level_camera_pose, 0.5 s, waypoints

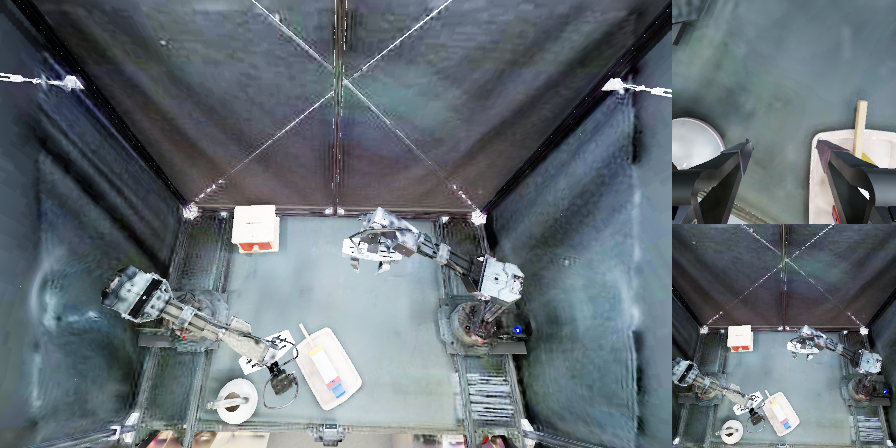R 103 834 268, -2 97 -23, -99 2 15, 45. L -181 1021 79, -7 99 8, 84 2 54, 57. Camera 1144, 2 90 44, 100 -2 0
R526709317498597477401502515045 L455755270493599508584502554057

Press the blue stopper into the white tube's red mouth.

R526709317499597477401503515046 L454755270492599508584502554057
